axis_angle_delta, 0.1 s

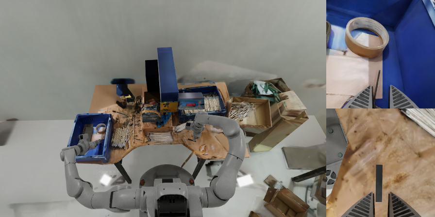R 519 -233 38, 0 -1 -100, 94 -34 1, 22. L 523 548 31, 59 -34 -73, -6 -92 38, 25. Camera -131 34 1445, 56 -1 -83, -2 -100 0

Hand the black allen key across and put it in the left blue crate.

right position: -0.1 0.0 -0.3; rotation: -0.69 0.23 -0.68 0.1; gripper: 2.2
left position: 0.0 0.0 0.0; gripper: 2.6
